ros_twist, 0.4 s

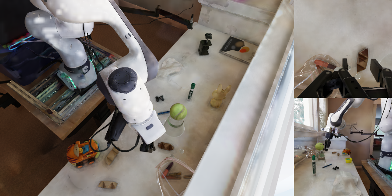R 535 -127 87, 22 9 -97, -39 92 -1, 44. Camera 665 -355 745, -33 47 -82, 82 57 0

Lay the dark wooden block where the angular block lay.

twist: {linear: {x: 0.016, y: 0.037, z: -0.018}, angular: {x: 0.02, y: -0.05, z: -0.02}}
gripper: {position: 0.044}
